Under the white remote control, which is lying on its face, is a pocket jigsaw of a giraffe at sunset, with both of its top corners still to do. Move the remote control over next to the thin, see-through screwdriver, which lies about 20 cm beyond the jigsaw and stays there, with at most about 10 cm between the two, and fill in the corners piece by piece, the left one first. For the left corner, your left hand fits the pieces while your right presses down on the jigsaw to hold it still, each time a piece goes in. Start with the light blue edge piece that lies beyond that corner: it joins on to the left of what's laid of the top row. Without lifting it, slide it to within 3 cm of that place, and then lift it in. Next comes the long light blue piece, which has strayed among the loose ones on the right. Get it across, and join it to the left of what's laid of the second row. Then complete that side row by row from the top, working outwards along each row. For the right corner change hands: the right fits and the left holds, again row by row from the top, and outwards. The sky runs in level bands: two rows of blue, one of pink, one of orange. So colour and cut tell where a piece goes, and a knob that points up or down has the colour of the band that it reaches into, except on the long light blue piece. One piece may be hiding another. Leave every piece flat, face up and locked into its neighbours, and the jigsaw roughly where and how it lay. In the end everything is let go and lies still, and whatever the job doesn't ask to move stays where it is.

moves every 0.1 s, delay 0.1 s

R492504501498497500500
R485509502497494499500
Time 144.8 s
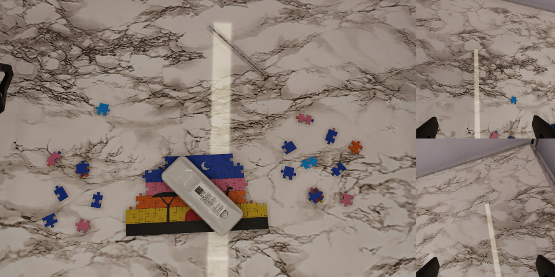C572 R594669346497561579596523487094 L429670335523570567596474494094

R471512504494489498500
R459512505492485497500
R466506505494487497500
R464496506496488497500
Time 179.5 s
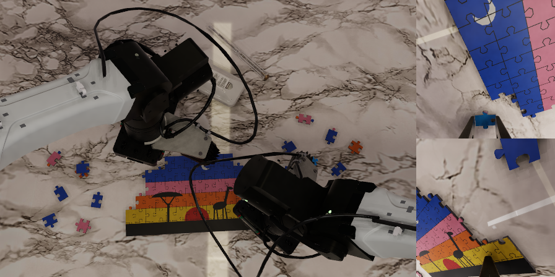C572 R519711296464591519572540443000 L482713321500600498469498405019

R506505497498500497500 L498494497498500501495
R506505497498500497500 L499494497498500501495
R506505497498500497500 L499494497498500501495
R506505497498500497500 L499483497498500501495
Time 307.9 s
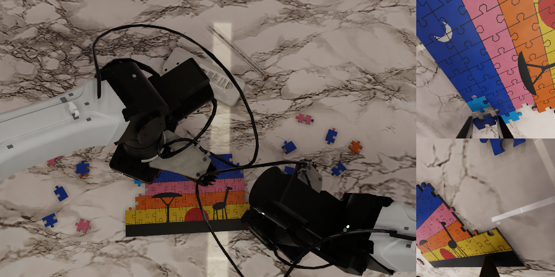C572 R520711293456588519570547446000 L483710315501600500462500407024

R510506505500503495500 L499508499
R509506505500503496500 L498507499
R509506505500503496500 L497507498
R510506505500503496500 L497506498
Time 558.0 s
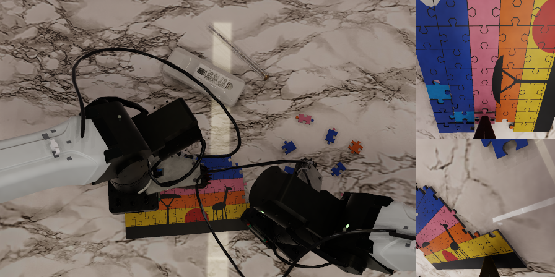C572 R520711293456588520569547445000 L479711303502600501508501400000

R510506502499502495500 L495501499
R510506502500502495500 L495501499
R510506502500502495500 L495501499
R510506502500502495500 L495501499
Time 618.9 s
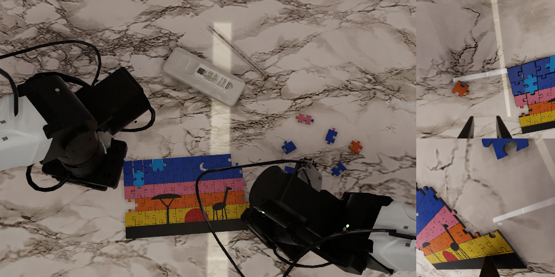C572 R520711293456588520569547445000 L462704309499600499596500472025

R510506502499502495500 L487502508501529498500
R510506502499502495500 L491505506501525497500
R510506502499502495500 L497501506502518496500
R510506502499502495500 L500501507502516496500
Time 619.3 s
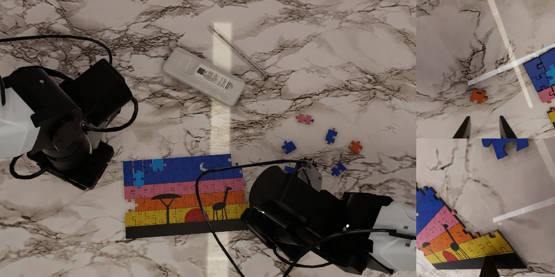C572 R520711293456588520569547445000 L458707310499600497587500451029

R510506502499502495500 L501502507502515496500
R510507502499502495500 L500503506502515496500
R510506502499502495500 L499505506501514497500
R510506502499502495500 L500504505501511498500
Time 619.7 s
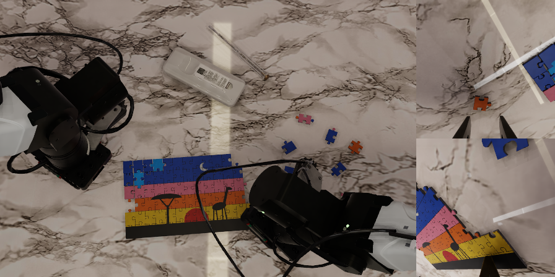C572 R520711293456588520569547445000 L457709311500600498580499440029

R510506502499502495500 L502504504501513497500
R510506502499502495500 L501507502500514498500
R510506502499502495500 L501506501500512498500
R510506502499502495500 L501504502500508499500
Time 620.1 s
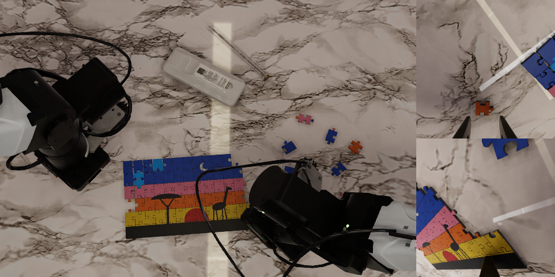C572 R520711293456588520569547445000 L457710311501600498573498432029

R510506502499502495500 L501501502500504498500
R510506502499502495500 L501500502
R510506502499502495500
R510507502499502495500
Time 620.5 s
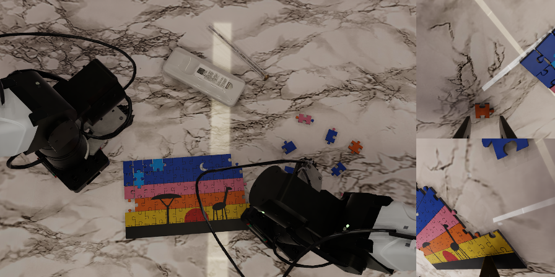C572 R520711293456588520569547445000 L457710311501600498571498429029

R510506502499502495500
R510506502499502495500
R510506502499502495500
R510506502499502495500
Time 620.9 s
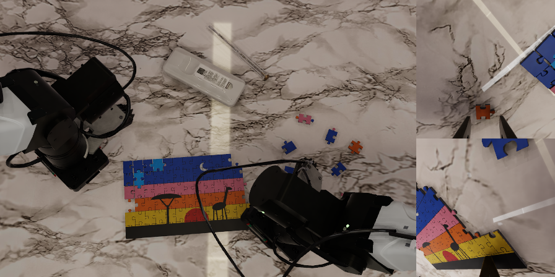C572 R520711293456588520569547445000 L457711311502600498570497429029

R510506502499502495500
R510506502499502495500
R510506502499502495500
R510506502499502495500
R510506502499502495500 L500502501
R510506502499502495500 L501504501
R510506502499502495500 L501506501
R510506502499502495500 L501507501
R510506502499502495500 L500508500
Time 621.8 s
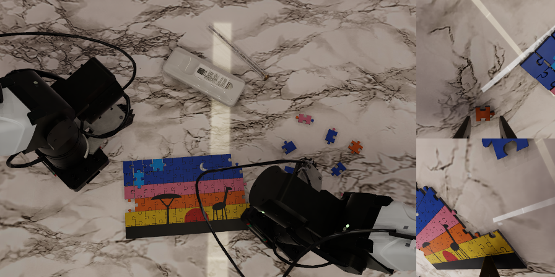C572 R520711293456588520569547445000 L457711311502600498570497429029

R510506502499502495500 L500507500
R510506502499502495500 L500505500
R510506502499502495500 L501503501
R510506502499502495500 L501503500
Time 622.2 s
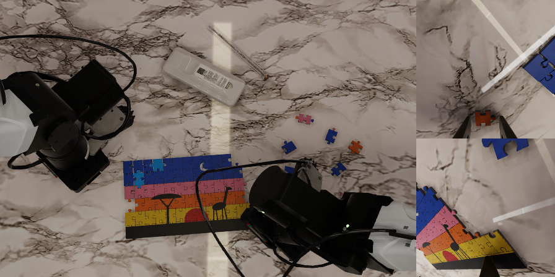C572 R520711293456588520569547445000 L457712311503600498570497429029

R510506502499502495500 L500503500
R510506502499502495500
R510506502499502495500
R510506502499502495500
R510506502499502495500
R510506502499502495500
R510506502499502495500
R510506502499502495500
R510506502499502495500
R511507502499502495500
R510506502499502495500 L500500500500500501495
R510507502499502495500 L500499500500500501495
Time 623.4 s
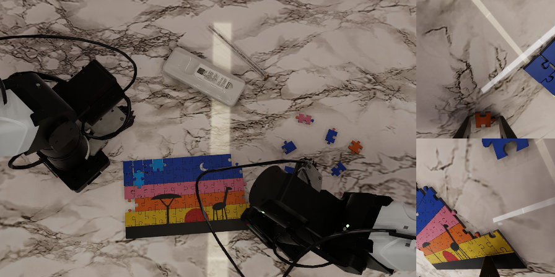C572 R520711293456588520569547445000 L457713312502600498570497429028

R510506502499502495500 L500499500499500501495
R510506502499502495500 L501499499499500500495
R510506502499502495500 L502496499499500500495
R510506502499502495500 L502493499499500499495
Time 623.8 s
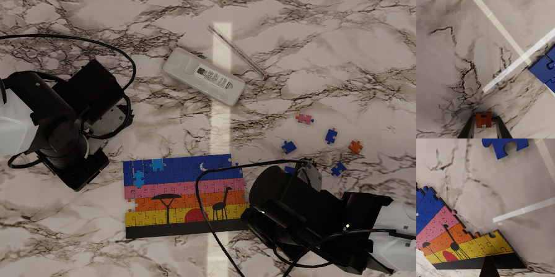C572 R520711293456588520569547445000 L456713312501600499571498429020

R510506502499502495500 L503493498499501499495
R510506502499502495500 L504493499499501499495
R510506502499502495500 L504493499499501499495
R510506502499502495500 L504493499499501499508
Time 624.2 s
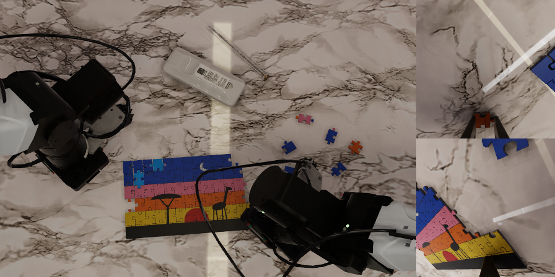C572 R520711293456588520569547445000 L456713312501600499571498429018

R510506502499502495500 L504482499
R510506502499502495500 L504471499
R510507502499502495500 L508463497500496499500
R510506502499502495500 L511458497501491499500
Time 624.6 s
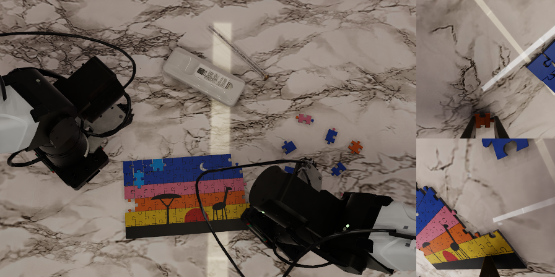C572 R520711293456588520569547445000 L457710312501600497571497429018

R510506502499502495500 L517464492501484498500
R510506502499502495500 L522470488501478498500
R510506502499502495500 L528477482502474498500
R510507502499502495500 L531480480502471498500
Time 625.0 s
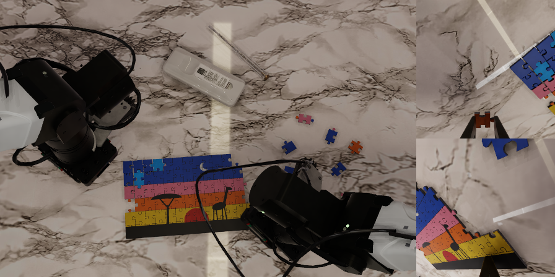C572 R520711293456588520569547445000 L462705310500600496581498441018

R510506502499502495500 L533482479502469498500
R510506502499502495500 L532484480502468498500
R510506502499502495500 L529487480501467498500
R510506502499502495500 L524489480501467499500
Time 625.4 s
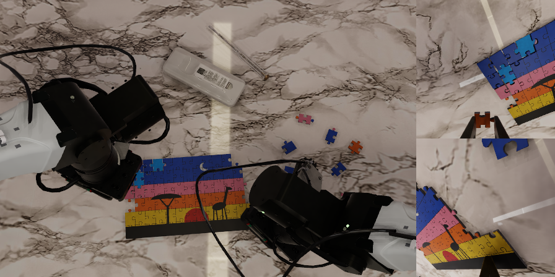C572 R520711293456587520569547445000 L471704303502600498593497464018

R510506502499502495500 L518497484501468499500
R510506502499502495500 L514501489501471499500
R510506502499502495500 L510505495502475499500
R510506502499502495500 L507503498502482498500
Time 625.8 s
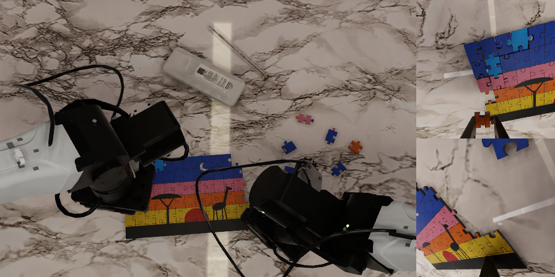C572 R520711293456587520569547445000 L475705299502600497599498490018

R510506502499502495500 L505504499503486499500
R510506502499502495500 L502505499502489499500
R510506502499502495500 L501506499502490500500
R510506502499502495500 L500508498502491500500
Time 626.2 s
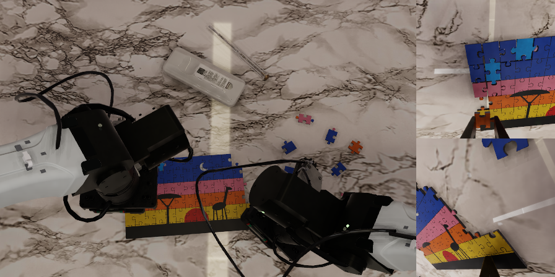C572 R520711293456587520569547445000 L476707299503600498600497502018

R510506502499502495500 L500504499502494500500
R510506502499502495500 L500504499502496499500
R510506502499502495500 L500504499502498499500
R510507502499502495500 L499503499
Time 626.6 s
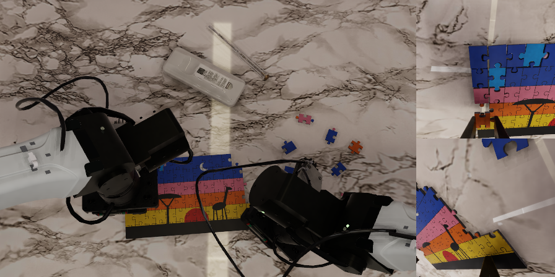C572 R520711293456587520569547445000 L476710299503600498600497506018

R510506502499502495500
R510506502499502495500
R510506502499502495500
R510506502499502495500 L499498499
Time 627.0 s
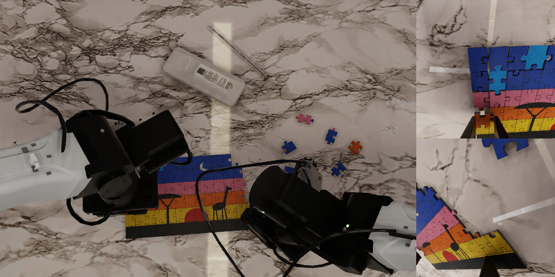C572 R520711293456587520569547445000 L476710299504600499600496507018

R510506502499502495500 L499498499
R511507502499502495500 L500497499
R510506502499502495500 L500497500
R510506502499502495500 L500496501
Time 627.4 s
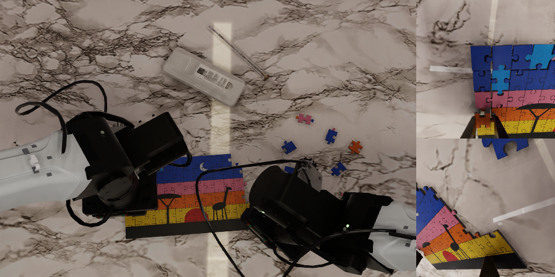C572 R520711293456587520569547445000 L476711298503600498600497507018

R510506502499502495500 L500496502
R510506502499502495500 L501496502
R510506502499502495500 L501496502
R510506502499502495500 L501496502
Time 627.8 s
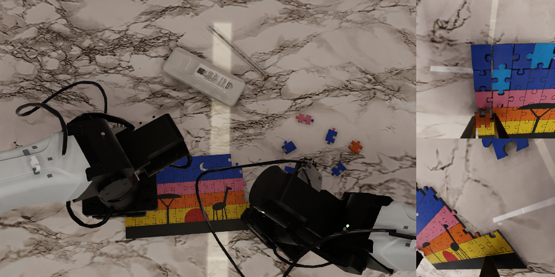C572 R520711293456587520569547445000 L476711298503600499600497507018

R510506502499502495500 L501496501
R510506502499502495500 L501497501
R510506502499502495500
R510506502499502495500
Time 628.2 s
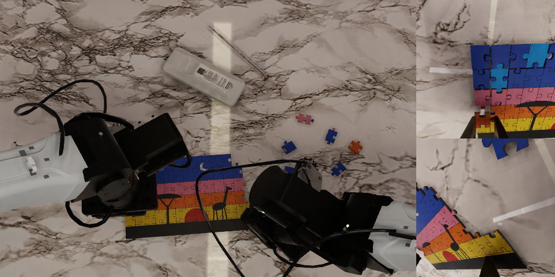C572 R520711293456587520569547445000 L476710299504600500600496507018

R510506502499502495500
R510506502499502495500 L501501499
R510506502499502495500 L502503499
R510507502499502495500 L502504499
R510506502499502495500 L501506500
R510506502499502495500 L501507500
R510506502499502495500 L500508500
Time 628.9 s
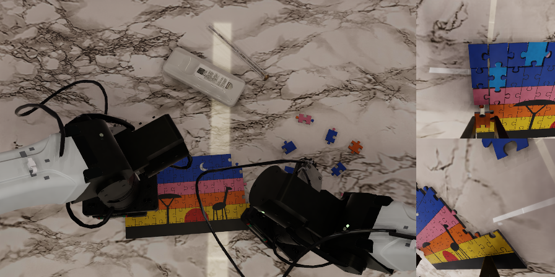C572 R520711293456587520569547445000 L476710298504600500600496507018

R510506502499502495500 L499508499
R510506502499502495500 L498508499
R510506502499502495500 L497508498
R510506502499502495500 L497508498
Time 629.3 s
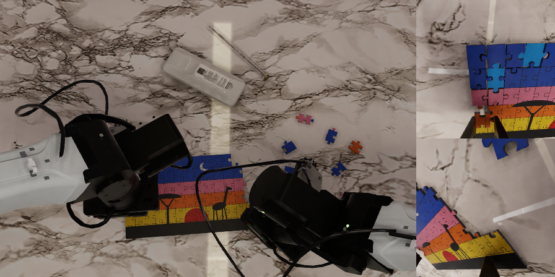C572 R520711293456587520569547445000 L477710299504600500600496507018

R510506502499502495500 L497508498
R511507502499502495500 L498507499
R510506502499502495500 L498506499
R510506502499502495500 L499505499
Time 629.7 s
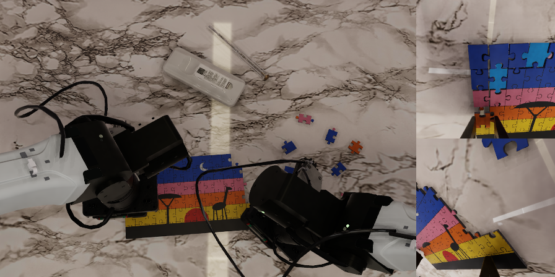C572 R520711293456587520569547445000 L476711298504600500600496507018

R510506502499502495500 L498505499
R510507502499502495500 L499504499
R511507502499502495500
R510506502499502495500
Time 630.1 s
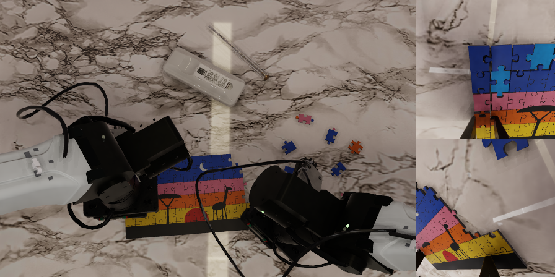C572 R520711293456587520569547445000 L476712298503600500600497507018

R510506502499502495500
R510507502499502495500
R510506502499502495500
R510506502499502495500 L500498500500500500514
R510506502499502495500 L500496500500500500509
R510506502499502495500 L500496500500500500506
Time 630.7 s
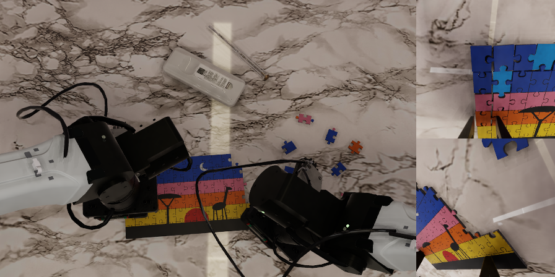C572 R520711293456587520569547445000 L475712298501600500600499507029

R510506502499502495500 L504496500
R510506502499502495500 L504485500
R510506502499502495500 L504474500
R510506502499502495500 L505465501
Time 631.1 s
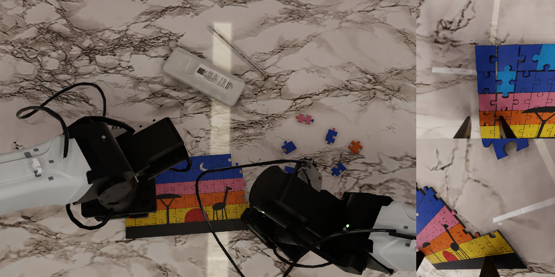C572 R520711293456587520569547445000 L475712298501600500600499507028

R510506502499502495500 L505457501
R510506502499502495500 L505459501501500497500
R510506502499502495500 L503464500501500497500
R510506502499502495500 L502476499500500497500
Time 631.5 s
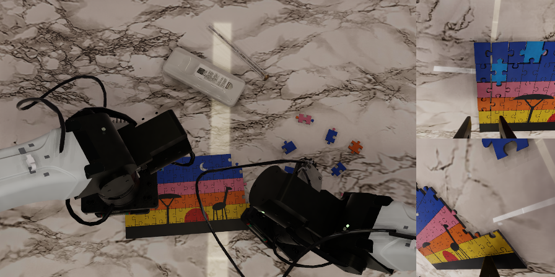C572 R520711293456587520569547445000 L476706299500600499600500507028

R510506502499502495500 L502484500500500497500
R510506502499502495500 L504488501501500496500
R510506502499502495500 L504491501501500496500
R510506502499502495500 L504494501501500496500
R510506502499502495500 L504496501501500496500
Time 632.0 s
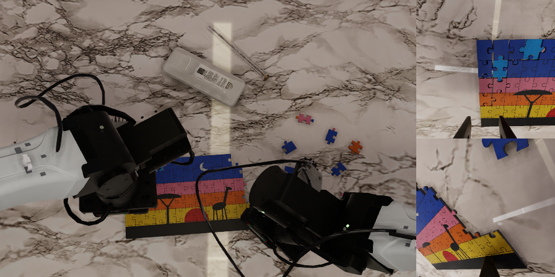C572 R520711293456587520569547445000 L476705298500600499600500507028

R510506502499502495500 L503496500500500497500
R510506502499502495500 L503495500
R510506502499502495500 L503494500
R510506502499502495500 L503494500
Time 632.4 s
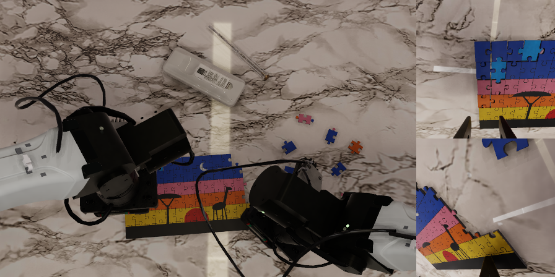C572 R520711293456587520569547445000 L476706298501600499600499507028

R510506502499502495500 L503494500
R511506502499502495500 L503494500
R510506502499502495500 L503494500
R510506502499502495500 L503494500
R510506502499502495500 L502494500
R510506502499502495500 L502494501
R510506502499502495500 L502495501
R510506502499502495500 L501495501
R510507502499502495500 L501496501
R510506502499502495500 L501498501
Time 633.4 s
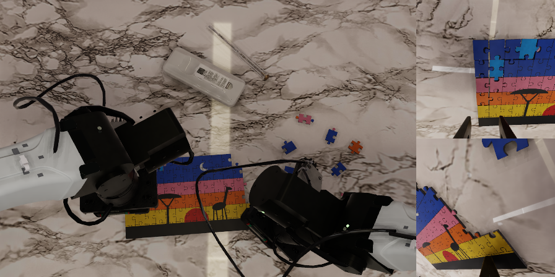C572 R520711293456587520569547445000 L476705298502600500600498507028

R510506502499502495500
R510506502499502495500
R510506502499502495500
R505502501500502497500 L501495500500497497495
R500498500501501498500 L502490499500495495495
R501490500 L504490497500490489495
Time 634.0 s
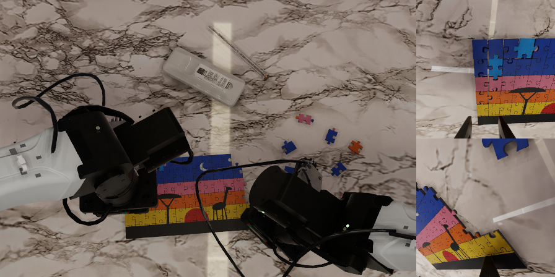C572 R520711293456587520569547445000 L477704298504600500600496508023

R501482500 L505494494500487485495
R501475502 L504501491499484483495
R500467502 L505506491499483483495
R498462504501497500506 L509506493500482481495
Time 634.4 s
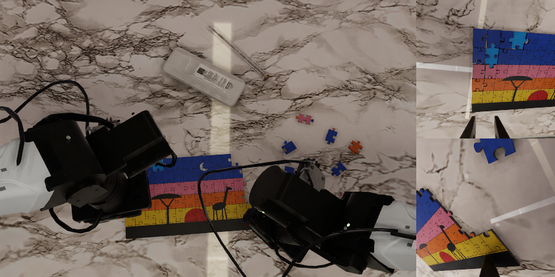C572 R523711292461590519571542444000 L477701295518598501596482520017

R492456507502492502506 L511505494501482480495
R489459511502484503507 L513503495502482479495
R489464512501477503506 L515501495503482479495
R492471513501472502506 L516501494503482482495
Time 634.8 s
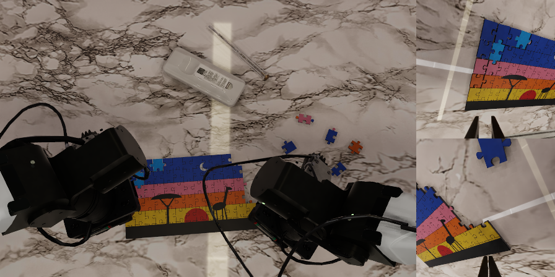C572 R524706294464592514577538449003 L477701294533594507587466536010

R493475511501469501500 L515501494503482484495
R494479510501467500500 L512509498503483489495
R494481509501466499500 L508518501503484494500
R495480510502466500505 L505523504503488497500
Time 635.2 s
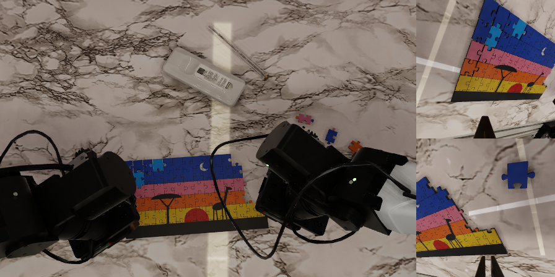C572 R526705297467594503590532469006 L480702290544589513577456547000

R495480510502466500505 L503527505503492499500
R496480511503467500506 L501528505502495501500
R497480511503467500500 L499527504502497501500
R498480512503467500500 L499522503502498501500
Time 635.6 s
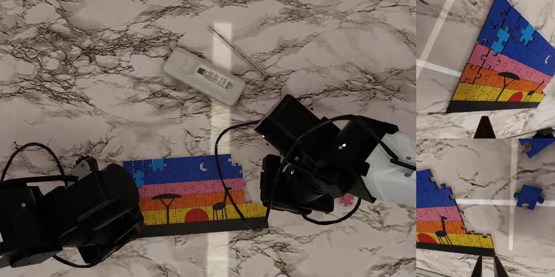C572 R528705299473596493596527496013 L481706291544588516573454551000

R499480512503467500500 L498520502
R499480513504467500505 L498518502502499502500
R500481512504467501505 L497517501501499503500
R501481512505467501505 L494517500501499504500
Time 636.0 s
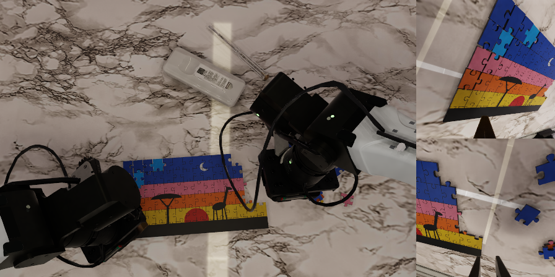C572 R530705301481597486595522523018 L482708292546587517572452550000

R502482513506468501500 L492518499501499505500
R502482515507468500500 L490519498500499505500
R502482516507468500500 L488521497500499506500
R502483517508468500505 L489521497500499506500
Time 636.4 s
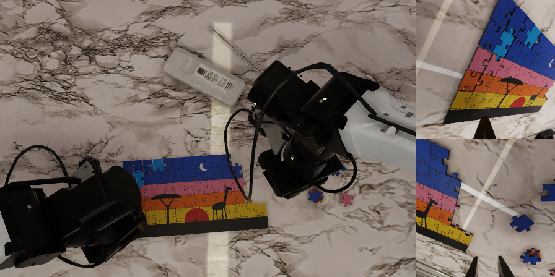C572 R532705303488598483585519549019 L482708291545588517572453551000

R503483517508469501505 L490519498500499506500
R504483517509469501506 L492517499500499505500
R503482519509469502500 L492517499500499505500
R501490519509470502500 L492516499500499505500
